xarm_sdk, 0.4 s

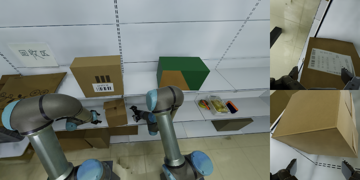R 505 69 170, 58 59 -56, 52 27 81, 88. L 454 380 166, 15 -64 -75, 94 32 -9, 87. Camera -90 67 1123, 69 -4 -72, -7 -100 -1
right.set_servo_cartesian([504.7, 69.3, 170.1, 124.8, -8.5, 129.4])
right.set_gripper_position(850)
left.set_servo_cartesian([453.9, 380.2, 166.2, -173.1, 40.8, 113.4])
left.set_gripper_position(846)

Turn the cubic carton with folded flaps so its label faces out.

right.set_servo_cartesian([517.4, 72.3, 149.8, 124.8, -10.7, 125.6])
left.set_servo_cartesian([464.9, 381.4, 146.0, -171.9, 40.0, 111.2])
left.set_gripper_position(844)
